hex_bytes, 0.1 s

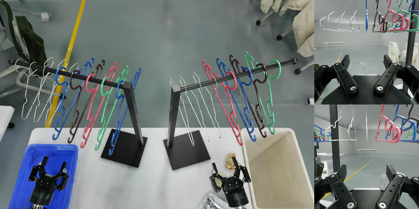R 244 872 228, -27 -20 94, 96 0 27, 79. L -414 889 237, 27 -20 94, 96 0 -27, 79. Camera 1223, -1 88 48, 100 1 0

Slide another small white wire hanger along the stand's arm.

done
